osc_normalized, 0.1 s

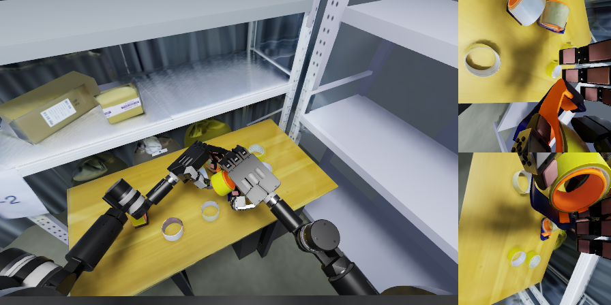R 557 -29 261, 11 89 -44, 99 -11 3, 79, tips -33 89 162, -5 174 198, -11 196 172, -10 215 142. L 618 25 232, -21 -97 13, -89 25 38, 55, tips -36 -93 158, 5 -178 184, -30 -180 147, -34 -184 109. Base. Camera 113 -3 932, 67 -1 -75, 0 -100 1

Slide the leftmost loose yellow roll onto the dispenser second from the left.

[-0.004, -0.005, -0.006, 0.003, 0.002, -0.003, -0.52, 0.001, -0.003, 0.006, 0.029, 0.020, 0.017, 0.033, 0.024, 0.018, 0.031, 0.023, 0.016, 0.000, 0.000, 0.000, 0.000, 0.000, 0.000, 0.14, 0.000, 0.000, 0.000, 0.000, 0.000, 0.000, 0.000, 0.000, 0.000, 0.000, 0.000, 0.000, 0.000, 0.000, 0.000]
